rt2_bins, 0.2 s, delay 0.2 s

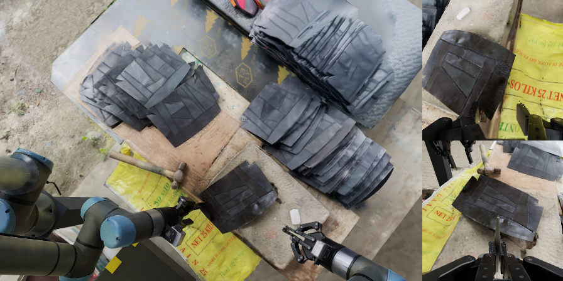R 431 -348 144, -1 69 -72, 99 9 7, 8. L 309 -74 105, 39 -42 -82, -92 -12 -38, 52. Camera 377 -98 1136, 16 10 -98, 55 -84 0

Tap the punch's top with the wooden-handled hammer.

0 128 128 128 128 128 128 255 145 171 114 120 153 134 104
